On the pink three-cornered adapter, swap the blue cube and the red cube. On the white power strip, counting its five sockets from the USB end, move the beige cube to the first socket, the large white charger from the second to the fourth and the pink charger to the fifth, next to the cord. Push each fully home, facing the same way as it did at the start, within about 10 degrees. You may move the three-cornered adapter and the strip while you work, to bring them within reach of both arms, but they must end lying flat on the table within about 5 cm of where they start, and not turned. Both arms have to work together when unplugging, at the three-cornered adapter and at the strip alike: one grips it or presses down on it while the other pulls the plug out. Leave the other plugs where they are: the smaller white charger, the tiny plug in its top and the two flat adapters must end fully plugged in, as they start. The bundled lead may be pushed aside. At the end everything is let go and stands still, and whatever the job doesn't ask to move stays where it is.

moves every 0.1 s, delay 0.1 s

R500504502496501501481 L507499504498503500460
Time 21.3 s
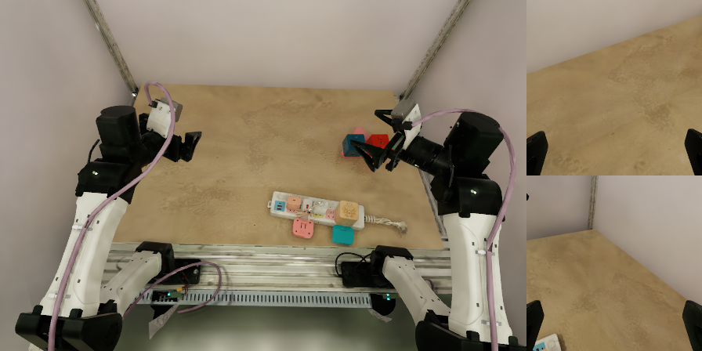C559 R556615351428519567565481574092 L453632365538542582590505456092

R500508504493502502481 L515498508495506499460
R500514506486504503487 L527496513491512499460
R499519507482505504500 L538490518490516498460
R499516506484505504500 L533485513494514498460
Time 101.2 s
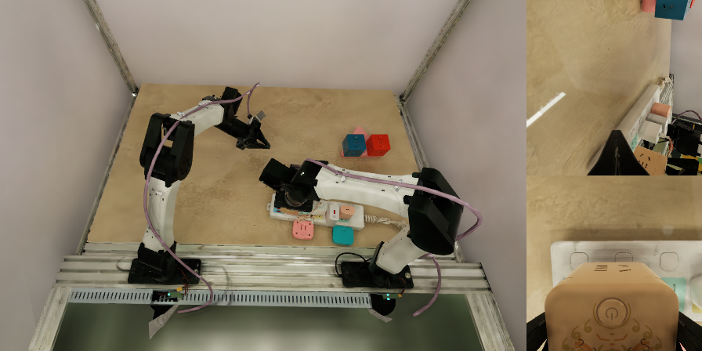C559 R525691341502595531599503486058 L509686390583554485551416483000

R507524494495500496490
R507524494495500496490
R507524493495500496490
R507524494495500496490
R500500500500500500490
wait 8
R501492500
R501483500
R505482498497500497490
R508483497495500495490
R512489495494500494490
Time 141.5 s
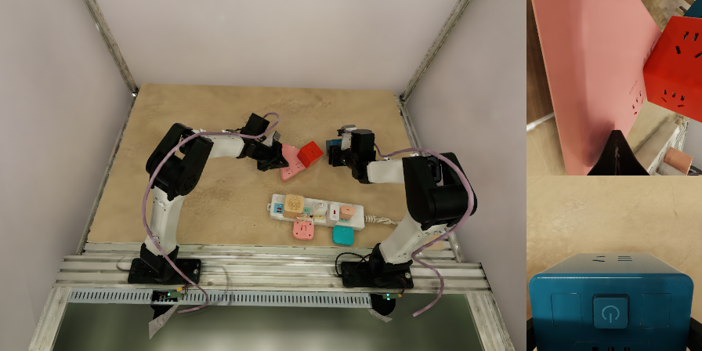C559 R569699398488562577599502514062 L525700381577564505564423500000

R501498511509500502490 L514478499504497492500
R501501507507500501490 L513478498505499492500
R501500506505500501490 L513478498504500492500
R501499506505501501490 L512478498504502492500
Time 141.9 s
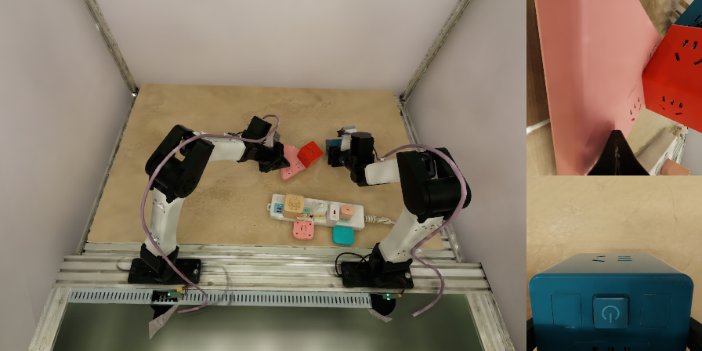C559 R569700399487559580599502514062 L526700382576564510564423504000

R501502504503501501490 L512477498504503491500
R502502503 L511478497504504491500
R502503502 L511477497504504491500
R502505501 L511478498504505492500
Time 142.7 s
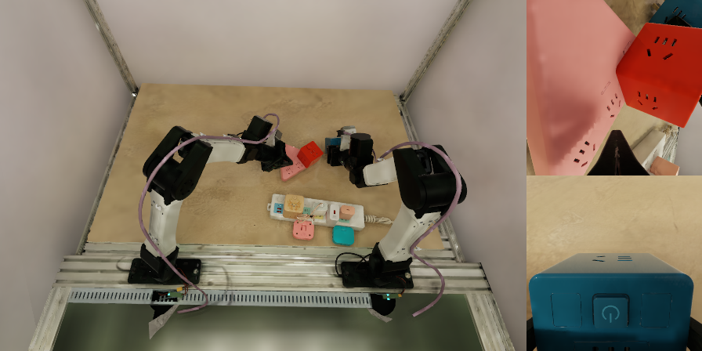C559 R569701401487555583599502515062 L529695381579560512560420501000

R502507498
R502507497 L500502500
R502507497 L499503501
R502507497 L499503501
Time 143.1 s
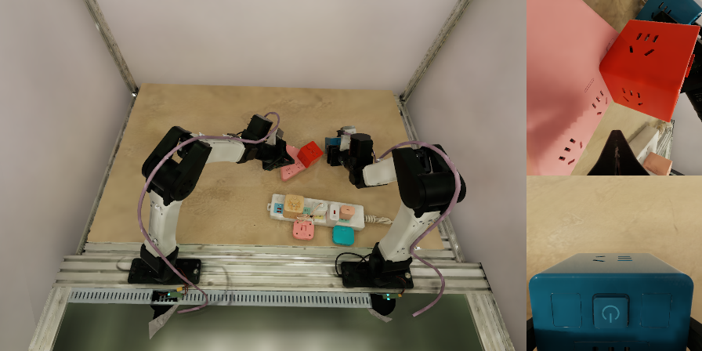C559 R569701402487554583599502515062 L529694381581558511558418500000

R502507497 L499503501
R502507497 L499503501
R502506497 L499502501
R502506497 L499502501
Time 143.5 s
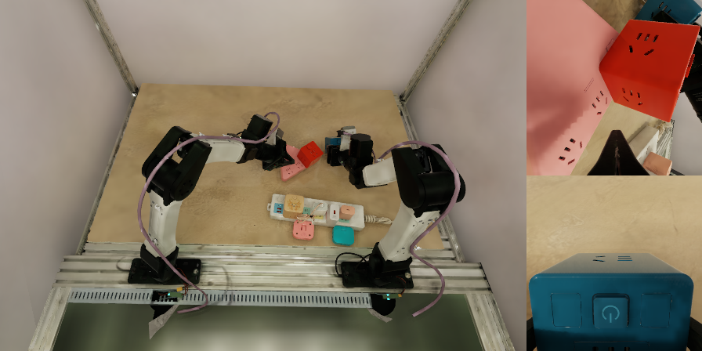C559 R569701402487553584599502515062 L529694381581558511558418500000

R502506497 L499502501
R502506497 L499502501
R502506497 L499502501
R502504498498500500514 L499502501
R501502500499500500514 L499502501
R501502500499500500514 L500502501
R499494503 L500502501
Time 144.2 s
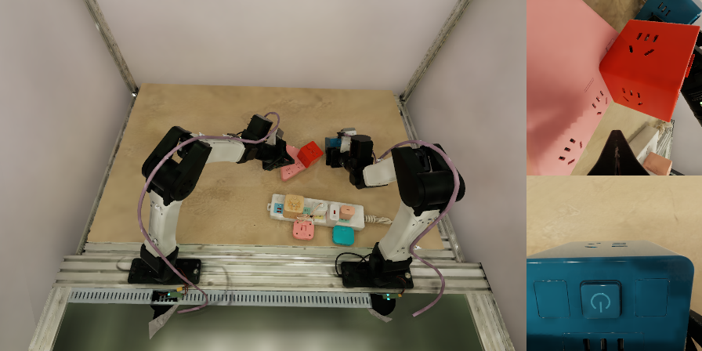C559 R570704400487557581599502514074 L529694381581558511558418500000

R498477498507499500500 L500502501
R499467491508499500500 L500502501
R498453478506498500500 L500502501
R495436473505497499500
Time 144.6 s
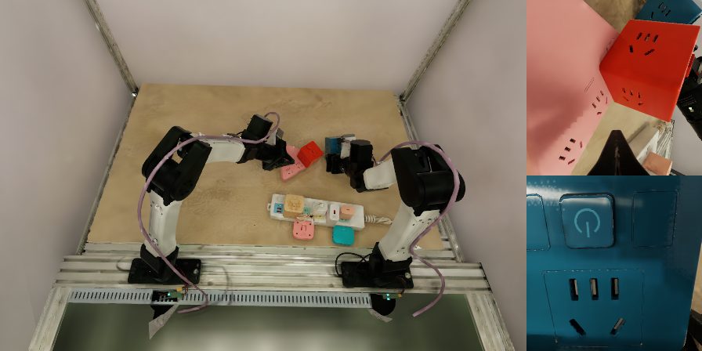C559 R571707395488562577599502514075 L529694381581558511558419500000

R485427482499494497500
R477431490492491495500
R470450495484489492500
R466463494480487491500 L500502500
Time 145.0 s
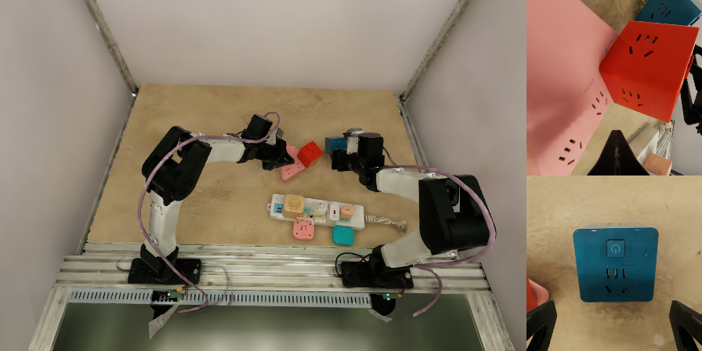C559 R569690389486565574599502516075 L529694381581558511558419500000

R467477488477486489500 L499502500
R470486486476486489500 L500502500
R470492487476486488500 L500501500
R470492487477486489500
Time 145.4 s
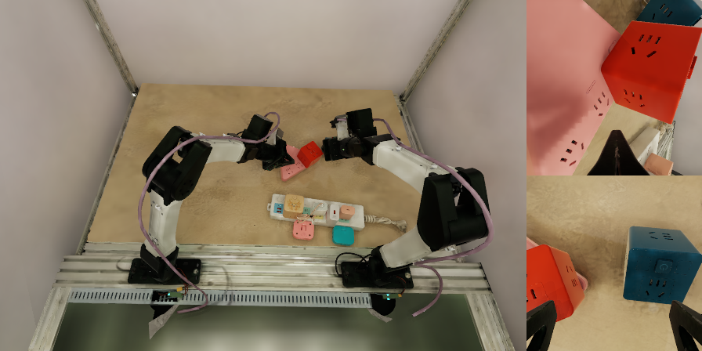C559 R560685388484582555596501526075 L529694381581558511558419500000

R470489489479486490500
R472486491483486491500
R477485492487488493500
R480485492490489494500
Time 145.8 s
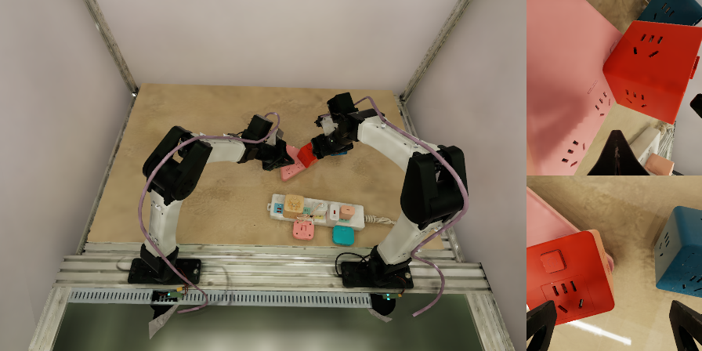C559 R553686386488594531593500536075 L529694381581558511559419500000

R482484494492490496500
R482483497494490497500
R481483499496491498500
R483483499498492498500
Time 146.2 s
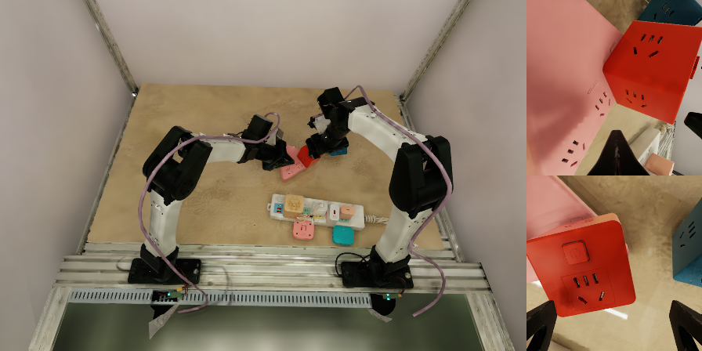C559 R550687384491598518591501541075 L529694381581558511559419500000

R482483500499492499500
R482482501498491499500
R483482503500492500500
R485483503502493500500
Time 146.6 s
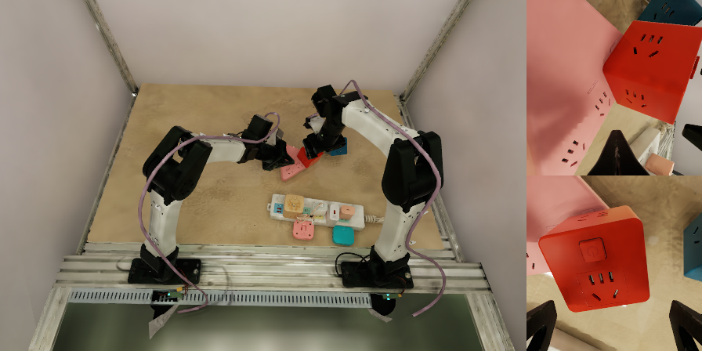C559 R548686383494599510590501543075 L529694381581558511559419500000

R487484501503494501500
R488483503505494502500
R488483506506494502500
R487483507506494502500
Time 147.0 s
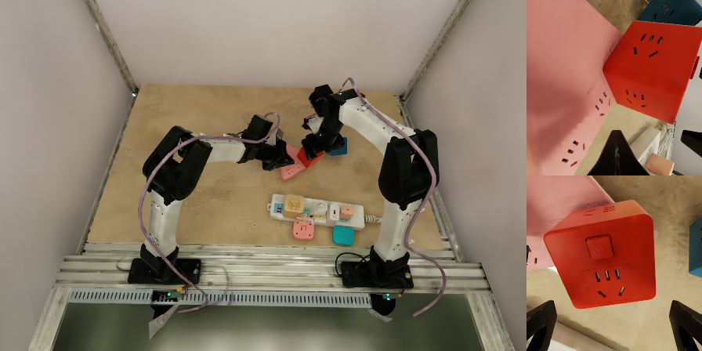C559 R548686382495600507590501544075 L529694381581558511559419500000

R488484507506495502500
R492487505505497502500
R498493502503499501500
R501495501
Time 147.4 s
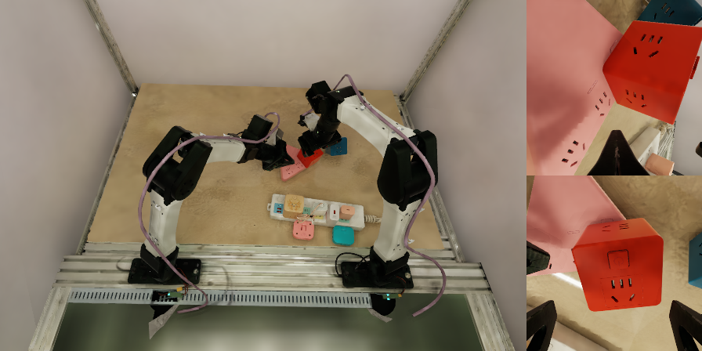C559 R544684383493599510587501549075 L529694381581558511559419500000

R501495501
R501495501
R501495501
R500496501
R500498501
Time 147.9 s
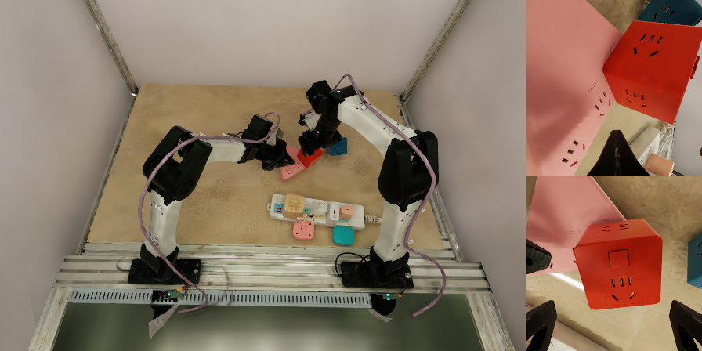C559 R544683383493599511587501549075 L529694381581558511559419500000

hold
R501503500
R501503500
R501503499
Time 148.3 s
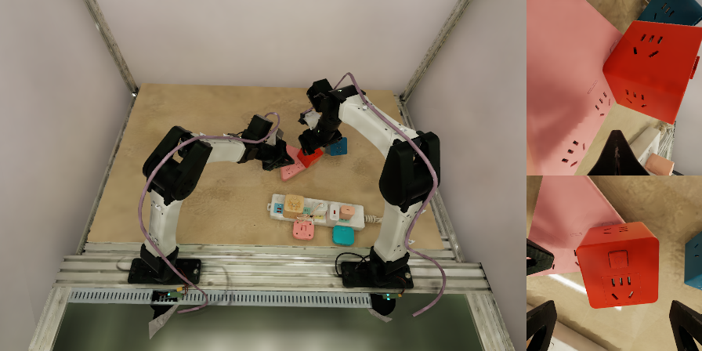C559 R544682384492599513587501549075 L529694381581558511559419500000

R501503499
R501503499
R501502499
hold
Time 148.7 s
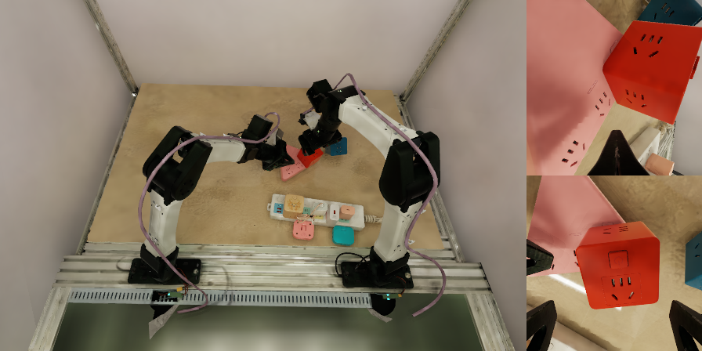C559 R544682383492599512587501549075 L529694381581558511559419500000

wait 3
R501504502499497500500 L504501500500497500500
R502508504499495500500 L507503501500494500500
R502517507499491500500 L510509502500490500500
R501525510499488500500 L511516501499489500500
R502525509499489500500 L507519500497490501500
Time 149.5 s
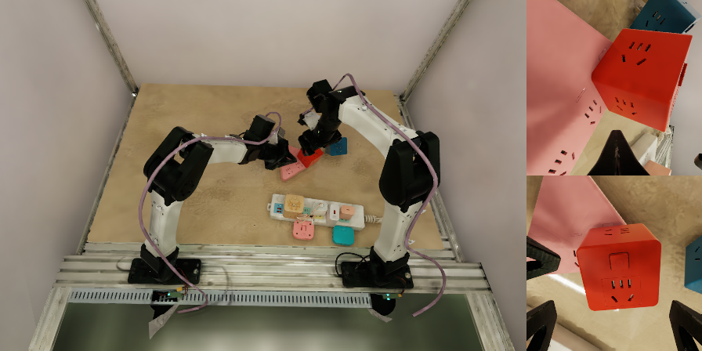C559 R544683384492599513585500552075 L532693382581557515557418500000

R501528508498492500500 L500525499496492502500
R499528506498495500500 L496525499496494502500
R498527505498496500500 L495523498496496502500
R498526504498497500500 L495522497496497502500
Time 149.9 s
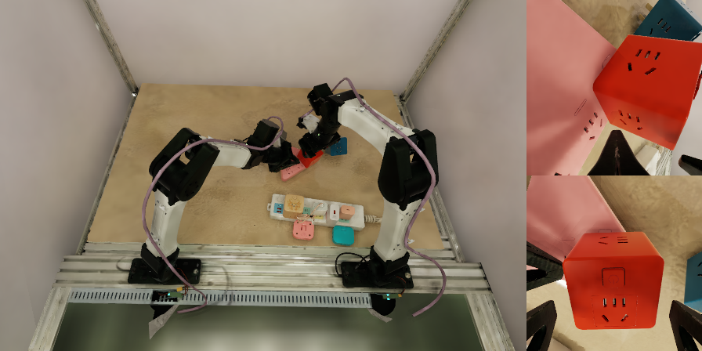C559 R545688385491599513582500557075 L534696383580556520557418502000

R498523504498498500500 L494521495496498502500
R498521504 L493520494497498502500
R498519503 L491521494497498502500
R499520502497498499500 L491522493496498502500
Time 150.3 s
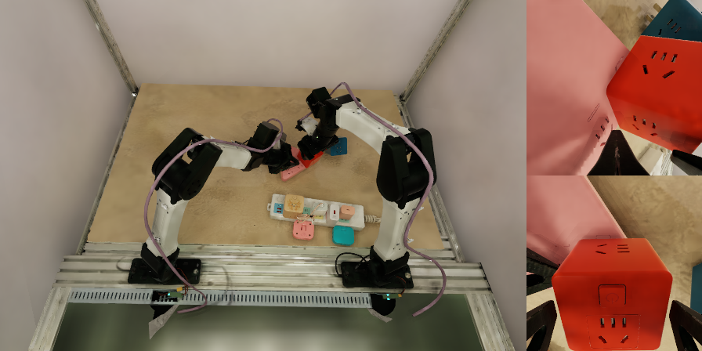C559 R544691386491599513582500558075 L534699383580556520557418503000

R499520501497498499500 L491522494496498502500
R499518501497498499500 L492519494496498502500
R499516500497498499500 L493517494496498502500
R499514500497498499500 L493517493496498502500
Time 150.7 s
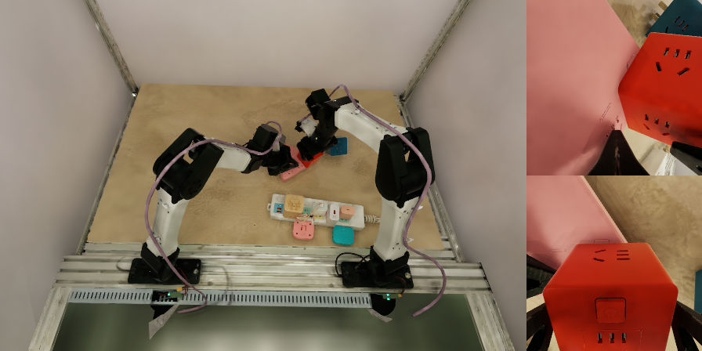C559 R544693387491599513582500558075 L534701382580556520557418502000

R500513500497498499500 L493517493496498502500
R500513499497498499500 L493517493495498502500
R500513499497498499500 L493517493495498503500
R500511499497498500500 L494516493495498503500
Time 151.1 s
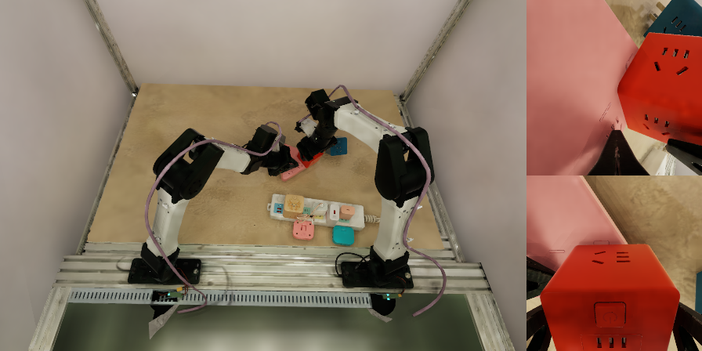C559 R544694387491599513581500558075 L534701382581555521556417501000

R500507500 L494516493495499504500
R499502500 L493516493495499504500
L493516494495499504500
R500498501 L493515493495499504500
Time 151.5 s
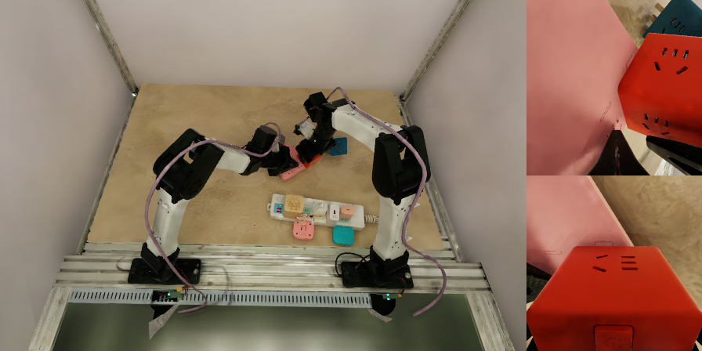C559 R544697386491599510580501560075 L534701382581554522555416502000

R501498501 L494515493495500505500
R501498501 L494515493495500505500
R501498501 L495513494495500504500
L495513494495500504500
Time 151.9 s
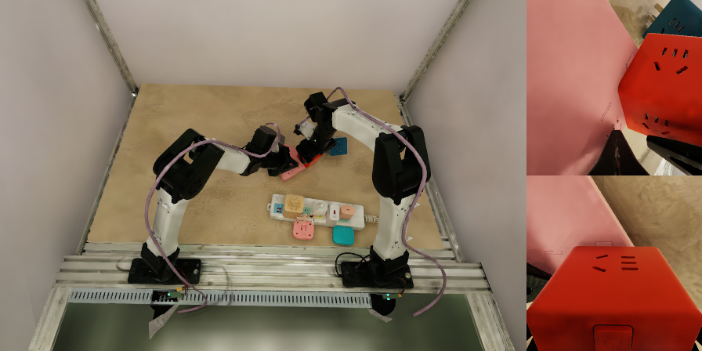C559 R544697386491599510580502560075 L534701382582553522554416502000

L495513494495500504500
L495513494495500504500
L495513494495500504500
L495513493495500504500
L495513493495500504500
L495513494495500504500
L495513494495500504500
L495513494495500504500
R500499501501501500460 L491521493495500504500
R500499501501501500460 L486530492495500504500
R500499501501501500460 L483537491495500504500
